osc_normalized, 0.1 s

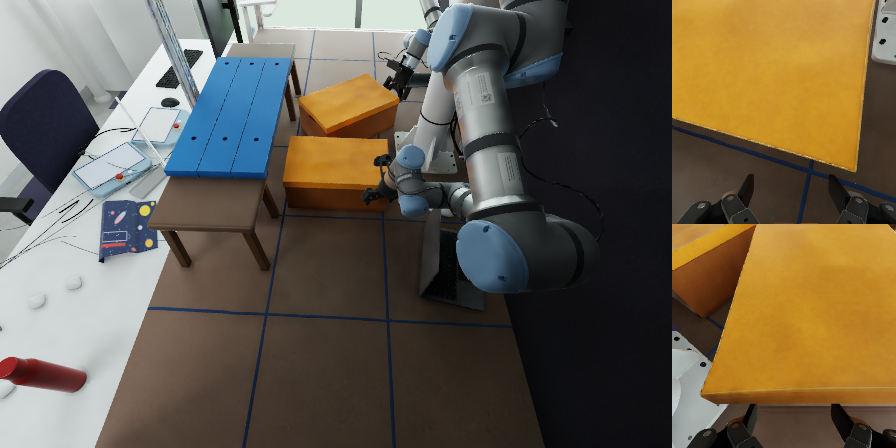R 156 -236 97, 40 37 -84, 57 -82 -9, 87. L 237 394 107, 17 -23 -96, -96 -24 -11, 88. Camera 378 1113 1013, 1 -56 -83, -100 -3 1

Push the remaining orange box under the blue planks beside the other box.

[0.021, 0.032, 0.000, 0.007, 0.007, -0.012, -0.99, -0.036, -0.007, 0.000, 0.001, -0.017, 0.054, -1.00]
